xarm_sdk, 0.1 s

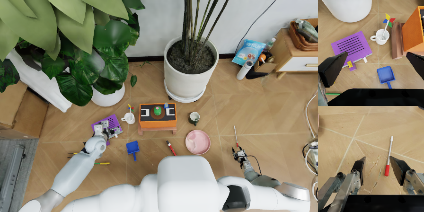R 294 -534 98, 83 0 -56, 18 -95 27, 44. L 422 383 391, 61 -1 -79, -2 -100 0, 100. Camera 44 59 1506, 41 0 -91, -5 -100 -2
right.set_servo_cartesian([294.2, -533.6, 98.2, 154.1, -51.7, 31.6])
right.set_gripper_position(372)
left.set_servo_cartesian([421.9, 382.8, 391.1, 179.9, -37.9, -1.2])
left.set_gripper_position(848)

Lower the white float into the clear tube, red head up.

right.set_servo_cartesian([279.4, -560.1, 86.4, 163.0, -54.3, 17.3])
right.set_gripper_position(371)
left.set_servo_cartesian([421.9, 382.8, 390.9, 179.8, -38.0, -1.1])
left.set_gripper_position(849)
